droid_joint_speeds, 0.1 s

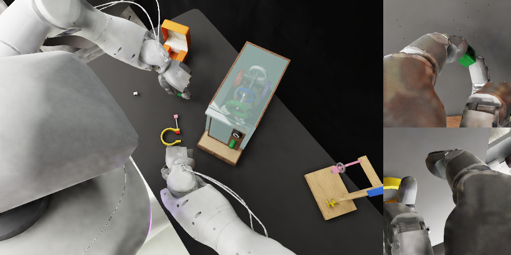R joints 85 -31 -37 108 -101 -12 -27, 268 25 56, -12 22 -97, -87 -49 0, 19, tips -46 -78 193, -43 -103 192, -23 -75 100, -5 -78 94, 15 -85 83. L joints 97 -36 -52 69 -108 -22 17, 464 210 32, 3 3 -100, 66 -75 0, 11, tips -38 87 191, -38 106 191, -17 76 102, 2 79 96, 21 80 84. Camera 180 -208 948, 24 29 -93, 77 -64 0

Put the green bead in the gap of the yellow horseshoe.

[0.00, 0.00, 0.00, 0.00, 0.00, 0.00, 0.00, 0.78, 0.000, 0.000, 0.000, 0.000, 0.000, 0.000, 0.000, 0.000, 0.000, 0.000, 0.000, 0.000, 0.000, 0.000, 0.000, 0.14, -0.07, -0.03, 1.07, -0.01, 0.45, -1.21, 1.00, 0.000, 0.000, 0.000, 0.000, 0.000, 0.000, 0.000, 0.000, 0.000, 0.000, 0.000, 0.000, 0.000, 0.000, 0.000]
